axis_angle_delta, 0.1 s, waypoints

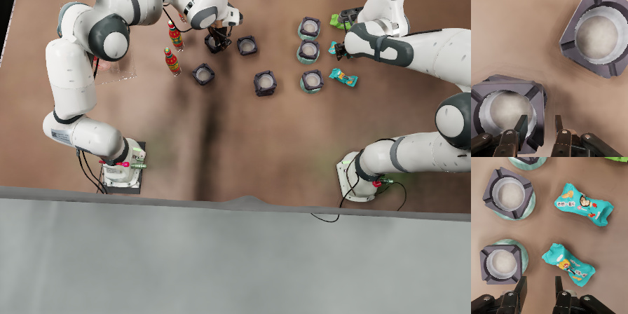R 432 -400 182, 0 0 -100, 25 -97 0, 36. L 530 128 51, -4 -1 -100, -66 -75 3, 36. Camera -202 12 1210, 18 1 -98, 6 -100 0

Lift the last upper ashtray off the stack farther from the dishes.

right position: 0.0 0.0 -0.1; rotation: -0.96 0.24 -0.17 0.5; gripper: 3.5
left position: 0.7 -0.1 -0.6; rotation: 0.06 -1.00 0.06 2.1; gripper: 3.5
